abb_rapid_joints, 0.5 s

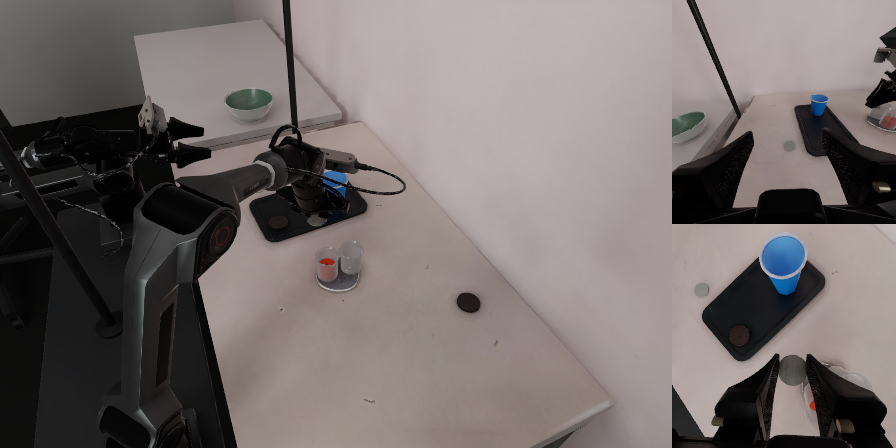R joints 39 116 -91 4 46 -13, 367 26 105, 26 34 -91, 77 -64 -2, 35. L joints -2 -1 1 5 17 -7, 184 294 165, 97 0 -26, 0 -100 -1, 94. Camera 142 -600 702, 29 67 -69, 92 -39 0
T_ROB_R: MoveAbsJ [39.0,115.9,-90.6,4.5,46.4,-12.6], vmax, fine, tool0;
T_ROB_R: g_MoveTo 34.7;
T_ROB_L: MoveAbsJ [-1.9,-0.6,1.3,4.5,17.3,-6.5], vmax, fine, tool0;
T_ROB_L: g_MoveTo 93.7;

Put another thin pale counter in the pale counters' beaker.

T_ROB_R: MoveAbsJ [32.6,108.1,-80.5,4.4,40.9,-13.8], vmax, fine, tool0;
T_ROB_R: g_MoveTo 22.1;
T_ROB_L: g_MoveTo 93.8;
